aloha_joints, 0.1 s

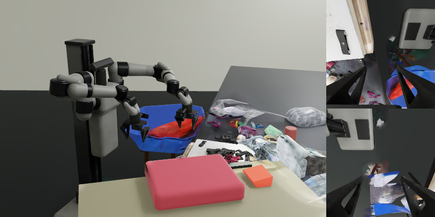R joints -92 78 -80 -139 14 50 -72, 344 -177 107, -1 1 -100, 100 1 -1, 89. L joints -81 31 -64 -98 -2 58 -87, 521 62 109, 0 -1 -100, -100 -3 0, 71. Torso joints 360. Base. Camera 1147 -1542 841, -40 85 -34, 90 43 0
[-1.412, 0.549, -1.123, -1.715, -0.039, 1.017, -1.512, 0.79, -1.604, 1.357, -1.394, -2.433, 0.246, 0.875, -1.255, 0.99, 0.360, 0.000, 0.000, 0.000]

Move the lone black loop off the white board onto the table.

[-1.412, 0.549, -1.123, -1.715, -0.039, 1.018, -1.512, 0.78, -1.604, 1.357, -1.394, -2.433, 0.246, 0.875, -1.255, 0.99, 0.360, 0.009, -0.001, -0.004]
